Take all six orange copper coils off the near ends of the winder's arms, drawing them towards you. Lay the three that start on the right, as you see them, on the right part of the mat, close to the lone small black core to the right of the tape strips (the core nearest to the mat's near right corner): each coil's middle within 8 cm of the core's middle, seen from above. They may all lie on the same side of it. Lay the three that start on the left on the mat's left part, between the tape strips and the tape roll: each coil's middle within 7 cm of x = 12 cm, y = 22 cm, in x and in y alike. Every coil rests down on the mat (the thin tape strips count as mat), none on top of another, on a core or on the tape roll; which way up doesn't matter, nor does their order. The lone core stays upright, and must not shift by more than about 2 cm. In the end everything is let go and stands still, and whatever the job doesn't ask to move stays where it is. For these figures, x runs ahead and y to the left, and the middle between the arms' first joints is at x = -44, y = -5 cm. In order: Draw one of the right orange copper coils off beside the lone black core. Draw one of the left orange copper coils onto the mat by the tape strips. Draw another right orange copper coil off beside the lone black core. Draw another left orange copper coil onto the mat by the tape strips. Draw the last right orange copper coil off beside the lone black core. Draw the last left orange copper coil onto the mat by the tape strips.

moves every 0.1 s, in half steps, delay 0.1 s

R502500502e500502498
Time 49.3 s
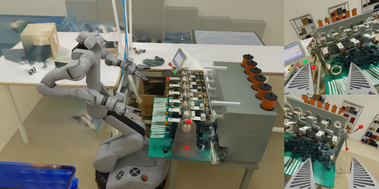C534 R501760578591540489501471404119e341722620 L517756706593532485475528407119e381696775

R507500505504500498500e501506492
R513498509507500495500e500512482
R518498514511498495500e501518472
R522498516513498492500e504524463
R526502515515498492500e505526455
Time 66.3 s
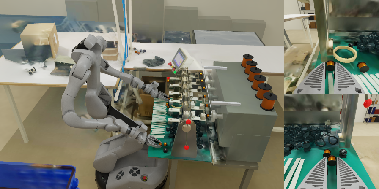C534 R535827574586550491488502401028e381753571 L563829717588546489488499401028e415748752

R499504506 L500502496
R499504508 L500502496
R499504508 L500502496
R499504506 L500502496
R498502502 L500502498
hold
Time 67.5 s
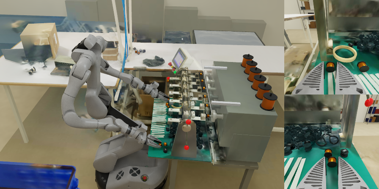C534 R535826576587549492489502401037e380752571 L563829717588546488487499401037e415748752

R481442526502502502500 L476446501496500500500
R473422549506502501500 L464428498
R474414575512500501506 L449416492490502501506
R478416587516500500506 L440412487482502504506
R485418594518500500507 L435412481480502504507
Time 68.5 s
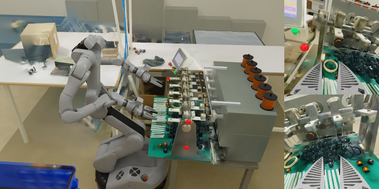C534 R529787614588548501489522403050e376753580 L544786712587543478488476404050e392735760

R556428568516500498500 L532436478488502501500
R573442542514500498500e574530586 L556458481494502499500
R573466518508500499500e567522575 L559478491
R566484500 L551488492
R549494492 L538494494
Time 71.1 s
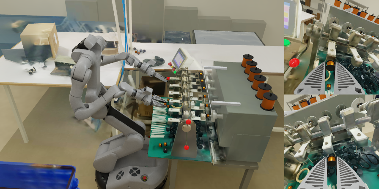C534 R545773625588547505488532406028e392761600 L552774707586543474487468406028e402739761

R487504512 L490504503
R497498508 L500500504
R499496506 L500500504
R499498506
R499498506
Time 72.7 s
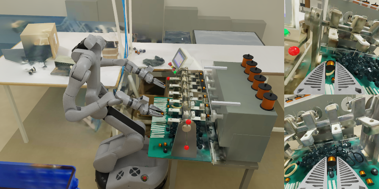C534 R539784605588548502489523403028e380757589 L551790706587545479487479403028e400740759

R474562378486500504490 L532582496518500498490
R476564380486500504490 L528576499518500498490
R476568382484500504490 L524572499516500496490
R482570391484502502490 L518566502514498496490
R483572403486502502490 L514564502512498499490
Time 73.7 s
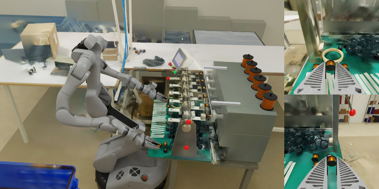C534 R530819562586550491489502401028e373751574 L558824705588545488488499401028e413749751

R503540494 L502526500
R506526495 L502520500
R506516495 L500516500
R504504498 L500508498
L500504498
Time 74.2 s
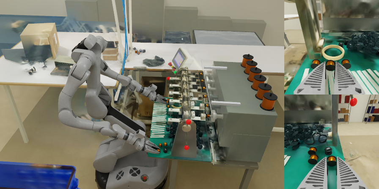C534 R530828561586550491488502401028e376753577 L558829705588545488488499401028e414750749

R502496500
R502496498
R502496498
R502498500
R502498500500500500514 L500500500500500500514
R502496500500500500512 L500498500500500500512
R496486498500500500508 L494486501500500500508
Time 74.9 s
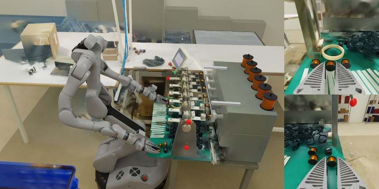C534 R531827561586550491488502401034e375753576 L558829705588545488488499401034e414750749

R490478499 L488472501
R473456495500500502507 L467448508500500502511
R462436498500500502507 L449430508500500502511
R444428504500500502534 L426424506500502502534
R432428508500500504532 L410426506500502502530
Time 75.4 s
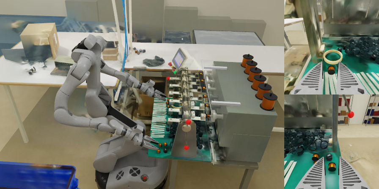C534 R527814561587548491489502401051e369748574 L552816706589545489488499401054e406745754

R436442507500500504535 L412442504500502502533
R443456509500500504522 L422458503500500504521
R456474505500502504518 L442476503500500504518
R468486504502500504510 L460486501498502502510
R484498498502500502505 L478494502498500502505
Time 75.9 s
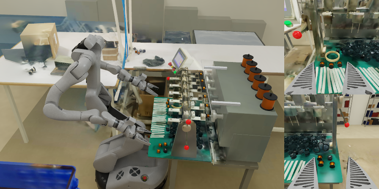C534 R515800563587549491489501401099e356738572 L536803707589545488487499401099e392735760

R492504499 L492498499
R496504498
hold
hold
hold
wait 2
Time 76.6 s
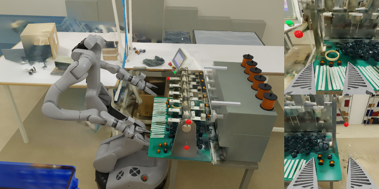C534 R514800563587549491489502401101e355737572 L534802707588546488488498401101e390734760

hold
hold
hold
hold
hold
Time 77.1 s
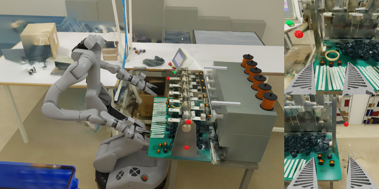C534 R513800563587549491489502401101e355737572 L534802707588546488488498401101e390734760

hold
hold
hold
hold
hold
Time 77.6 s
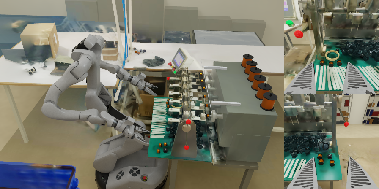C534 R513800563587549491489502401101e355737572 L534802707588546488488498401101e390734760

done
